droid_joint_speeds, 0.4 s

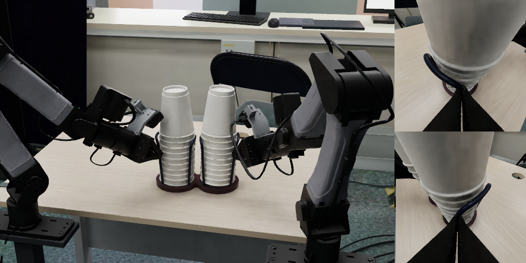R joints 23 73 21 19 -31 -12, 268 -106 100, 47 75 -47, 81 -57 -10, 3. L joints -44 67 20 15 -2 -5, 241 82 95, 62 -57 -54, -64 -76 6, 3. Camera -868 -253 641, 90 19 -39, 21 -98 0

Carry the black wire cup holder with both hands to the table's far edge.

[0.01, 0.00, 0.01, 0.00, 0.02, -0.01, 1.00, -0.01, 0.00, 0.00, 0.00, -0.01, -0.01, 1.00]
